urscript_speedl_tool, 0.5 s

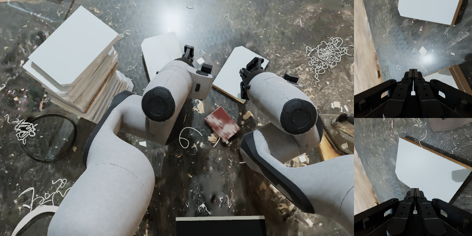R 207 733 309, -8 79 61, -22 58 -78, 1. L 38 729 349, 23 73 64, -20 68 -70, 1. Camera 831, 0 97 22, 100 0 0

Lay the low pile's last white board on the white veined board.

speedl(in_tool([0.132, 0.026, -0.031, 0.10, 0.25, 0.40]), a=5) # right
rq_move(255) # right
speedl(in_tool([0.135, -0.040, 0.064, -0.01, 0.34, 0.38]), a=5) # left
rq_move(255) # left
